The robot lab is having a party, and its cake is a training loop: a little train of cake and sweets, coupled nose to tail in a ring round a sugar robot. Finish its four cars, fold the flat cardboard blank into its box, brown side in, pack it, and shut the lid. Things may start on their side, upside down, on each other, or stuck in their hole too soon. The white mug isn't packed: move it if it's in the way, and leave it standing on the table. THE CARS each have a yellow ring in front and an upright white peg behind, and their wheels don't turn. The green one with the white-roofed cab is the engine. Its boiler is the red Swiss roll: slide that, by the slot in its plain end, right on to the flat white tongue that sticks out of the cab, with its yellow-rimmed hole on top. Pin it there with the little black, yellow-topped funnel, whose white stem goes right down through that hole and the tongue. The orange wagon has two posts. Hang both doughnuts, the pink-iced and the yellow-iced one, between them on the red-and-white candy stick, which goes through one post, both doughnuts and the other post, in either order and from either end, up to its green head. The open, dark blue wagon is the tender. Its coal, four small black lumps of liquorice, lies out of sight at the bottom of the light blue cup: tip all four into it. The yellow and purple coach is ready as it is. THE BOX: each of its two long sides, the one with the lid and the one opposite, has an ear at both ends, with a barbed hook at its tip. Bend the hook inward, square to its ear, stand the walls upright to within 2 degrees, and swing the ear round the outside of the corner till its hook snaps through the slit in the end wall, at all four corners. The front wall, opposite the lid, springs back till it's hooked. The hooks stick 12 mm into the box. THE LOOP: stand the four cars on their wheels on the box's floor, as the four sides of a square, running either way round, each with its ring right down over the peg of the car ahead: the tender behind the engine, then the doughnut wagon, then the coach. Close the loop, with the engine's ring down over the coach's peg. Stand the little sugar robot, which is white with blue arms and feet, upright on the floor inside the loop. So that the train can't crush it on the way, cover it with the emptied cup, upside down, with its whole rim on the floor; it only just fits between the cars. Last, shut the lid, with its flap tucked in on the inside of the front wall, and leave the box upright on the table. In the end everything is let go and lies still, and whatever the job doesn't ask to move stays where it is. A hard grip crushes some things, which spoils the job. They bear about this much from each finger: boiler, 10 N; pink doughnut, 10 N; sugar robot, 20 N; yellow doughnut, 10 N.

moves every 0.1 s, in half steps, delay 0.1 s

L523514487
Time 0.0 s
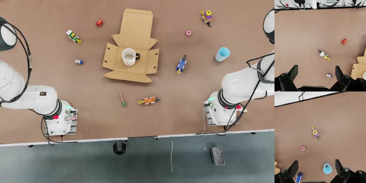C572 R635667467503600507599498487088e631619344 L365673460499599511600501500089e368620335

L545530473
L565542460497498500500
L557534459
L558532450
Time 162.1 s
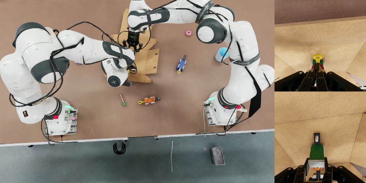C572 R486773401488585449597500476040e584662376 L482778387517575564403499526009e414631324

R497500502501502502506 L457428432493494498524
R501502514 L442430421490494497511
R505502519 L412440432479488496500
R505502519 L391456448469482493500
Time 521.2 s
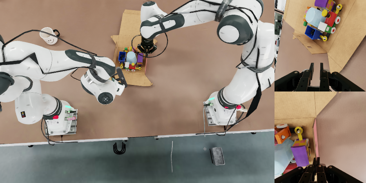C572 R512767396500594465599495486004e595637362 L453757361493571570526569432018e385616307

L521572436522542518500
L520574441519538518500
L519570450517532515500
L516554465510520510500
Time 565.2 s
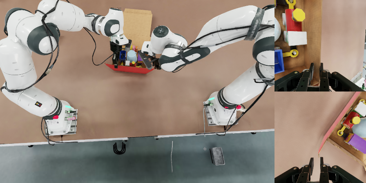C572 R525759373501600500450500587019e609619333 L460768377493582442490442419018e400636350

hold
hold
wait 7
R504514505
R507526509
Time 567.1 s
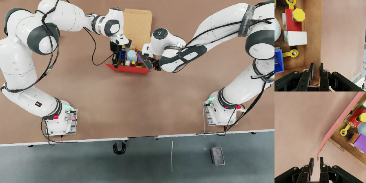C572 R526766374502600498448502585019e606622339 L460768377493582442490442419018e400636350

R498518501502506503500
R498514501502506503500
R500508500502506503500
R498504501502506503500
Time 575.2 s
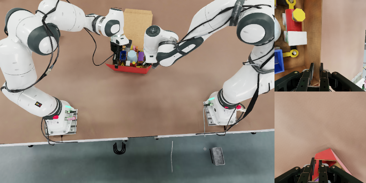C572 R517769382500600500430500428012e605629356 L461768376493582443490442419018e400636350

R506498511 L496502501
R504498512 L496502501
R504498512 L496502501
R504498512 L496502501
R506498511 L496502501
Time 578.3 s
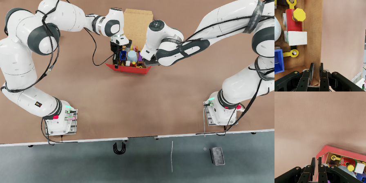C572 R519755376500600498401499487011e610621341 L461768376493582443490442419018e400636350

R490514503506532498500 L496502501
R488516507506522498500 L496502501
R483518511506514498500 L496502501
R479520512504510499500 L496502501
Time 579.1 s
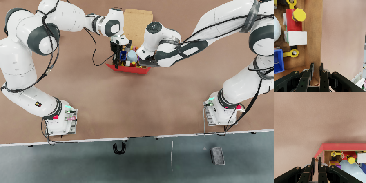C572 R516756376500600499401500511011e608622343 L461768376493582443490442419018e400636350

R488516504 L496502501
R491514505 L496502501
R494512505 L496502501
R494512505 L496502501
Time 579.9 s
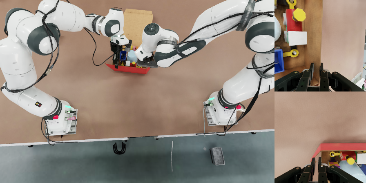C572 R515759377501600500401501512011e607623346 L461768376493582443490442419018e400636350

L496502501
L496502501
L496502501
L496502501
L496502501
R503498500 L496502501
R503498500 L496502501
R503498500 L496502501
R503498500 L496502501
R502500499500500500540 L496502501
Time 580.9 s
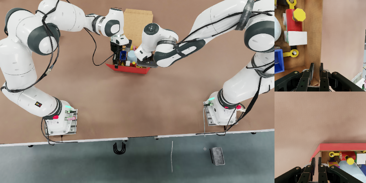C572 R514759377500600500401500512011e606624347 L461768376493582443490442419018e400636350

R500502497500502500540 L496502501
R500502497500502500540 L496502501
R500502497500502500540 L496502501
R502502499500500500532 L496502501
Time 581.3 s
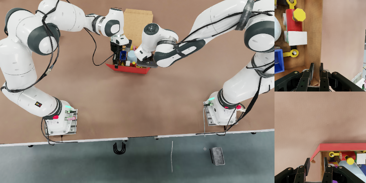C572 R514759377500600500401500512044e606624347 L461768376493582443490442419018e400636350

R502502499500500500520 L496502501
R502516499500500500507 L496502501
R502528499 L496502501
R502538499 L496502501
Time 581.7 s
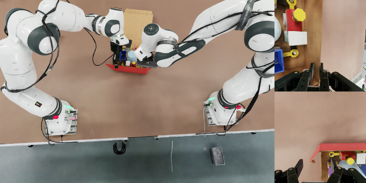C572 R514759377500600500401500512069e606624347 L461768376493582443490442419018e400636350

R502542496 L496502501
R499540496 L496502501
R498536497 L496502501
R498528497 L496502501
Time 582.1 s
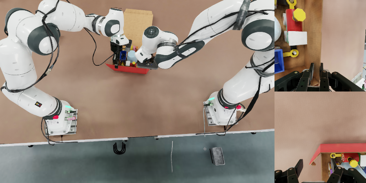C572 R515763377500600501401500512069e605625349 L461768376493582443490442419018e400636350

R498524497 L496502501
R496524498 L496502501
R496526498 L496502501
R496524498 L496502501
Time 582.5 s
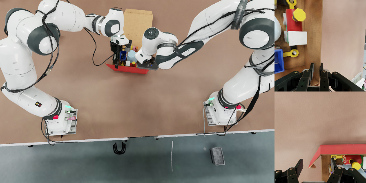C572 R515766377500600501401500512069e604626351 L461768376493582443490442419018e400636350

R496520498 L496502501
R496514498 L496502501
R497510500 L496502501
R497508500 L496502501
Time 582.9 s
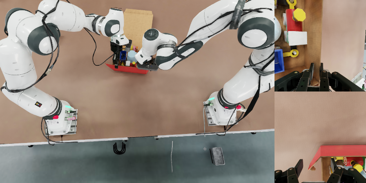C572 R515768377500600501401500512069e604627352 L461768376493582443490442419018e400636350

R496508501 L496502501
R496506501 L496502501
R496504501 L496502501
R496502501 L496502501
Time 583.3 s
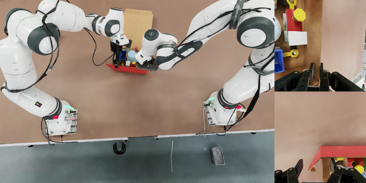C572 R515769376500600500401500512069e603627353 L461768376493582443490442419018e400636350

R496498501 L496502501
L496502501
L496502501
L496502501
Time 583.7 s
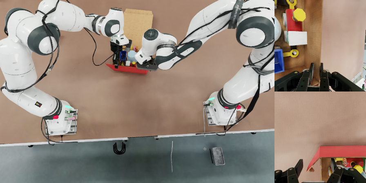C572 R514769377500600500401500512069e603628353 L461768376493582443490442419018e400636350

L496502501
L496502501
R498500501502500499460 L496502501
R491500502502500499460 L496502501
R485500504500500500460 L496502501
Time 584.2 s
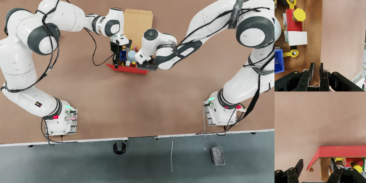C572 R514769377500600500401500512069e603628353 L461768376493582443490442419018e400636350

R488500504499500498460 L496502501
R493502508499500498462 L496502501
R496500511499500498471 L496502501
R496500511499500498483 L496502501
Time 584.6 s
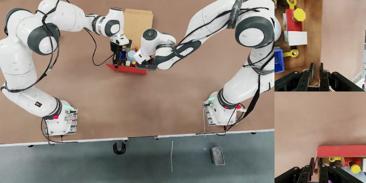C572 R513769377500600500401500513011e602628354 L461768376494582443490442419018e400636350

R500500510499500498494 L496502501
R500500510499500498494 L496502501
R500500510499500498494 L496502501
R500500510 L496502501
R500500510 L496502501
R500500510 L496502501
R500500510 L496502501
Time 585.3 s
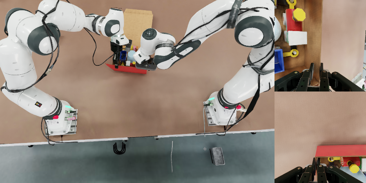C572 R512769377500600500401500513006e602629354 L461768376494582443490442419018e400636350

R499500508 L496502501
R501500507 L494502499
R499500506 L494502499
R499500506 L494502499
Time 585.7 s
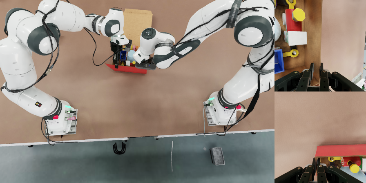C572 R512769378501600500401501513006e602629354 L461768377494582443490442419018e400636350

R499500506 L494502499
R499500506 L494502499
R499500506 L494502499
R499500506 L494502499
R499500506 L494502499
R499500506 L494502499
R501500504 L494502499
R501500504 L494502499
R501500504 L494502499500500500518
R501500504 L494502499500500500518
R500500503 L494502499500500500517
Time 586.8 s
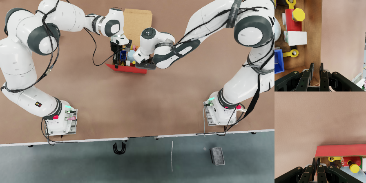C572 R512769378501600500401501513006e602629355 L461768377494582443490442419019e400636350

L497494500
R499500493 L502484503
R499500493 L504480505
R499500493 L504480505
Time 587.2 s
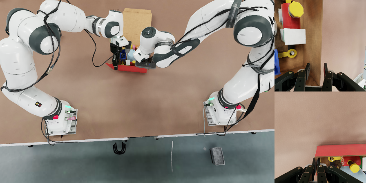C572 R512769379501600500401501513006e602629355 L460771376494581442491442419036e400637351

R499500493 L502480503
R499500493 L500484500
R499500493 L498490497
R499500493 L496496495
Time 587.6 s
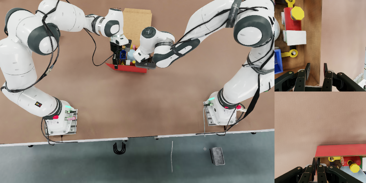C572 R512769379501600500401501513006e602629355 L461769377494582443490443418036e400636350

R499500493 L499470516
R499500493 L502442539
R499500493 L502434542501496502500
R499500493 L501438537502492503500
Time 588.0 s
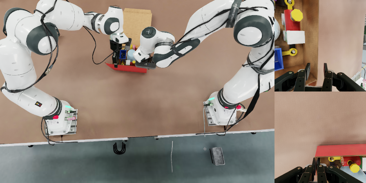C572 R512769379501600500401501513006e602629355 L461764379494581442490442419036e399635349

R499500493 L498458520504488505500
R501500494 L495476506503484508500
R501500494 L496486501503482508500
R502500496 L495490496502478509500
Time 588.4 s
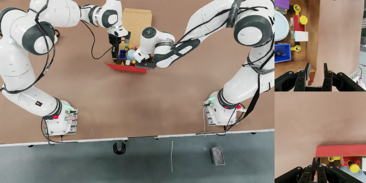C572 R512769379500600500401500513006e602629355 L461757383496582443494443418036e397633348

R503500498 L491492495503474510500
R503500498 L491490495503470510500
R504500499 L492488493505464509500
R504500499 L494486492506460508500
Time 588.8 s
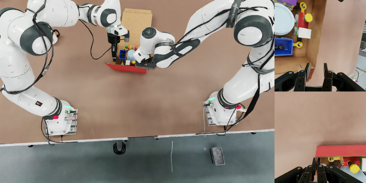C572 R512769379500600500401500512006e602629355 L460755383496583444504444417036e396632347

R504500499 L492488493506456508500
R504500499 L492488493507454509500
R504500499 L491490495509450511500
R504500499 L491490495509448511500
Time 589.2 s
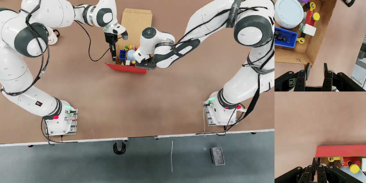C572 R512769379500600500401500512006e602629355 L458753383502584446524447418036e393629343

R504500499 L491490495509446511500
R504500499 L489492493509446511500
R504500499 L489492493509444511500
R504500499 L491494495508444514500
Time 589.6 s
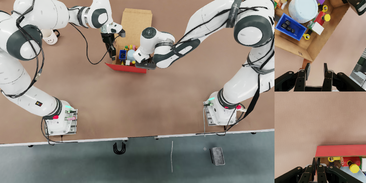C572 R512769379500600500401500512006e602629355 L456751383508587451547453425036e390625338

R504500499 L491494495508444514500
R504500499 L491494495510444513500
R504500499 L492494493510444513500
R504500499 L492494493510442513500
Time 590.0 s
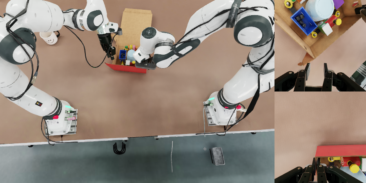C572 R512769379500600500401500512006e602629355 L454751384512589456565460436036e387622333

R504500499 L492494493510442513500
R504500499 L491496495510440513500
R504500499 L491496495510440513500
R504500499 L491496495510440513500
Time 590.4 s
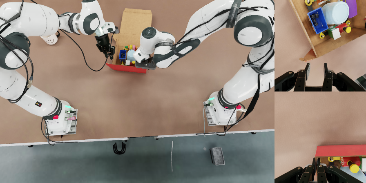C572 R512769379500600500401500512006e602629355 L451750384515592465585470457036e384619327

R504500499 L491496495509442511500
R504500499 L491496495510442513500
R504500499 L489498496510442513500
L486500495510442513500
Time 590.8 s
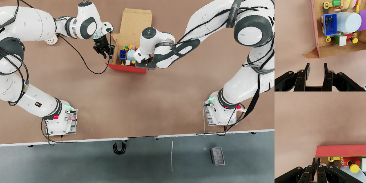C572 R512769379500600500401500512006e602629355 L450750384517595472595477478036e382618322

L483502498511444514500
L482502499512444516500
L480502500512444516500
L482502499512444516500
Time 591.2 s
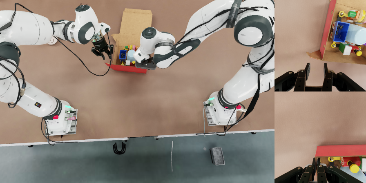C572 R512769379500600500401500512006e602629355 L448751384516597481599486508036e380616318

L483504498512446516500
L485504497512446516500
L486506498511446514500
L486508498511446514500
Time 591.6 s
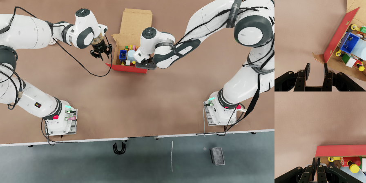C572 R512769378500600500401500512006e602629355 L445752384511599489594494534036e379616315

L484512499511446514500
L486516501511446514500
L490518500511456511500
L493518501509466508500
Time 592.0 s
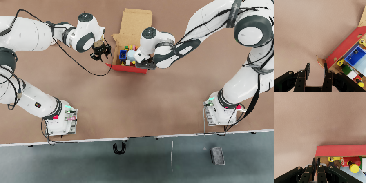C572 R512769378500600500401500512006e602629355 L442754384504600495582500557036e379616314

L495520504506474505500
L496522505505478504500
L496524508505480504500
L499524508505482504500
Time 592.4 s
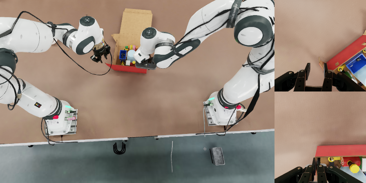C572 R512769378500600500401500512006e602629355 L441756383501600498574501567036e379616314

L501522507504488502500
L503518508503492500500
L506514508503494500500
L505512509
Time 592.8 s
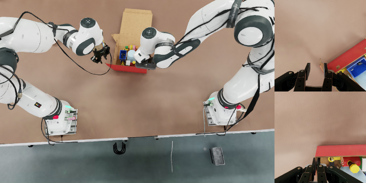C572 R512769378501600500401501512006e602629355 L440757383500600498571501571036e380616315

L506510508
L506510508
L505510506
L504508505
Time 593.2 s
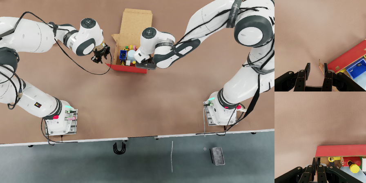C572 R513769378501600500401501513006e602629355 L440758384500600499570501572036e380616315

L502504503
hold
L501498502
L502496503
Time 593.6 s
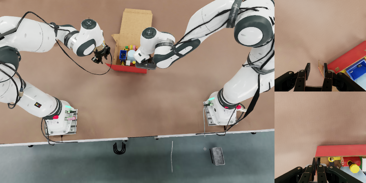C572 R513769378501600500401501513006e602629355 L441759384500600500569501572036e381616317

L501496502
L501496502
L501496502
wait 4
L497514502496498501483
L495528504493496501483
L495536506491494502484
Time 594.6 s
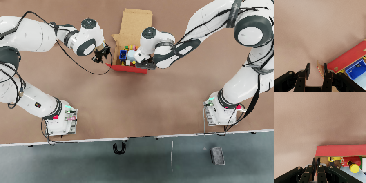C572 R513769378501600500401501513006e602629355 L441759384500600500569500572027e381616317

L498542507491496502500
L502540506493496501500
L505534506
L505526506
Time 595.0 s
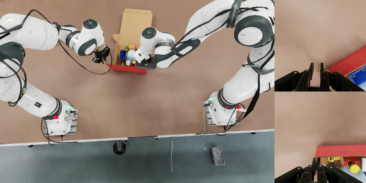C572 R513769378501600500401501513006e602629355 L440763385498600497568504573019e383617321

L504522505
L504522505
L501522504
L501522504
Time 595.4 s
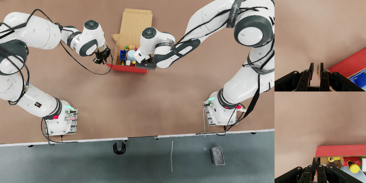C572 R513769378501600500401501513006e602629355 L440766385498600496568504574019e385618324

L501518504
L501512504
L501508504
L501506504
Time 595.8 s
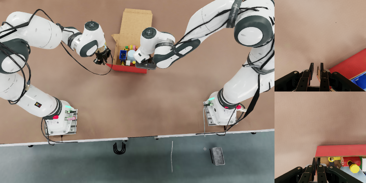C572 R513769378501600500401501513006e602629355 L440768385498600495567505574019e385619325

L501506504
L501506502
L502504499
L503502498
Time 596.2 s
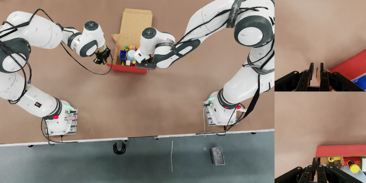C572 R513769378501600500401501513006e602629355 L440769385499600496567504574019e385619325

L503500498
L503498498
hold
hold
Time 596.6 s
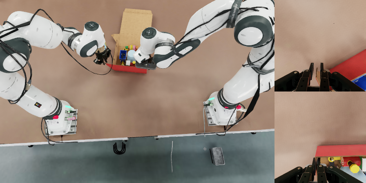C572 R513769378501600500401501513006e602629355 L440769385499600496567504574019e386619326

hold
hold
L500500500500500500481
L500500500500500500481
